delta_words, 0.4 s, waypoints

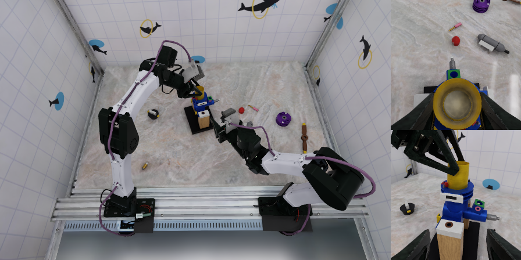R 55 754 479, -52 9 85, 85 0 52, 51. L -21 727 598, 75 65 13, 22 -5 -97, 39. Camera 945, -4 87 49, 100 4 0

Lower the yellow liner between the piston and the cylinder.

R close 1 L left 2 down 2 near 3 tipaway 1 ccw 8 close 11
